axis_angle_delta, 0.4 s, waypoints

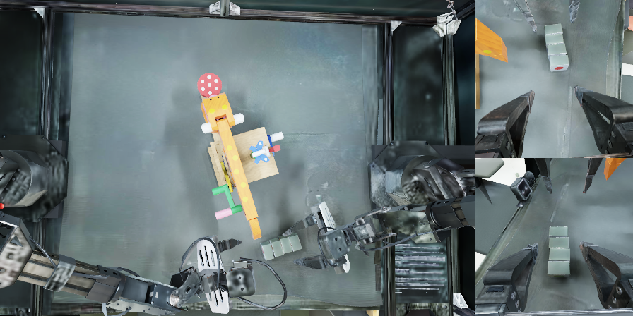R -152 -164 80, -35 80 -49, 93 35 -10, 56. L -173 -44 84, 14 -65 -75, -98 -22 1, 56. Camera 10 10 846, 5 -6 -100, 1 -100 6

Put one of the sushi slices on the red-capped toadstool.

right position: -0.5 -0.3 -0.9; rotation: 0.34 -0.78 -0.52 2.4; gripper: 5.7
left position: -0.9 -2.6 -0.8; rotation: -0.51 -0.54 0.67 3.2; gripper: 5.7
